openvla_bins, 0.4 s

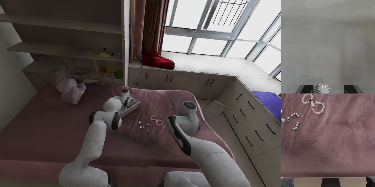R 269 256 874, -4 68 73, 100 7 0, 78. L -170 171 1384, -3 70 71, 76 -44 47, 34. Camera 1148, 3 -71 -71

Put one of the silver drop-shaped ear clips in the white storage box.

128 128 128 128 128 128 254 134 100 94 129 128 128 112
